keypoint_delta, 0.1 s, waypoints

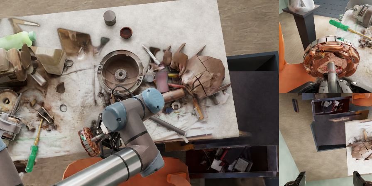R 496 843 74, 3 88 48, -100 0 6, 88. L -145 1237 88, -61 73 -32, -46 0 89, 13. Camera 1276, 0 98 20, 100 0 0

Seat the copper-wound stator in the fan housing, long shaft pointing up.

R500500500 L492454517540528503526526525
